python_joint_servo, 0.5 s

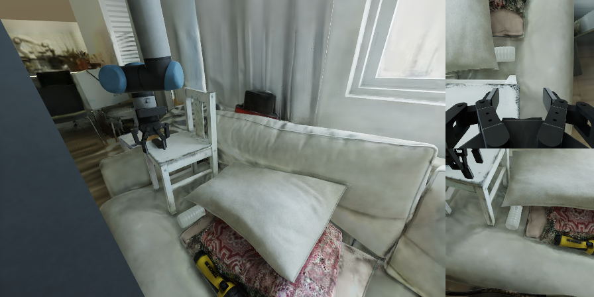R joints -149 -4 90 -166 -93 135, 375 373 363, -11 -13 -99, -97 24 8, 59. Camera 47 -237 661, 69 57 -45, 60 -79 -8
arm.servo_j([-2.592, -0.078, 1.566, -2.899, -1.625, 2.364])
arm.gripper.move(0.059)

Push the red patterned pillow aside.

arm.servo_j([-2.697, 0.030, 1.716, -3.047, -1.752, 2.254])
